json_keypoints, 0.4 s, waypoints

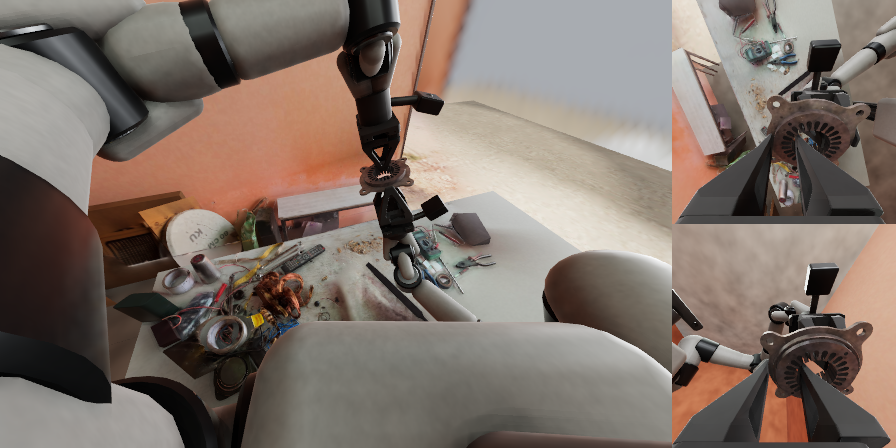R 386 -41 464, 0 32 95, 100 4 -2, 35. L 449 -37 479, 1 -29 -96, -100 -2 -1, 27. Base. Camera 63 60 691, 70 0 -72, 0 -100 1
{"right": {"points": [386.2, -79.7, 350.0, 359.1, -42.3, 464.0, 413.6, -40.1, 463.2]}, "left": {"points": [447.8, -1.8, 593.8, 426.0, -37.4, 478.9, 472.8, -36.6, 479.3]}, "base": [0.0, 0.0, 0.000]}

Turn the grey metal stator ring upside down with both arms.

{"right": {"points": [385.5, -56.4, 347.1, 376.6, -51.7, 467.1, 396.6, -51.3, 466.9]}, "left": {"points": [447.9, -48.4, 602.5, 439.7, -52.4, 482.4, 459.7, -52.5, 482.7]}, "base": [-0.1, 0.0, 0.000]}
